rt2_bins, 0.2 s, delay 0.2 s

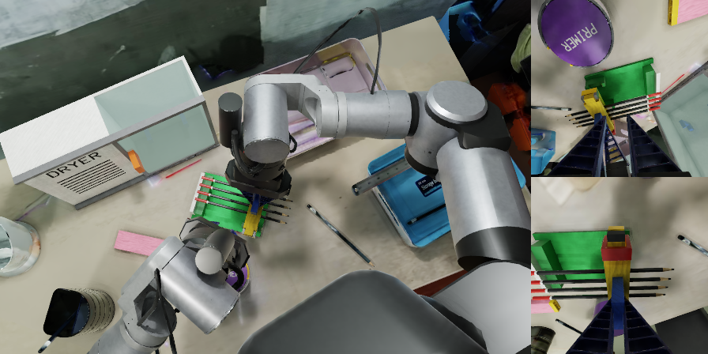R 327 -88 105, -13 15 -98, -74 -68 -1, 12. L 307 -2 147, 25 -21 -94, 85 51 11, 28. Camera 172 -11 982, 21 -13 -97, -53 -85 0

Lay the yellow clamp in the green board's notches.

0 128 128 128 128 128 128 255 125 126 126 126 130 134 187
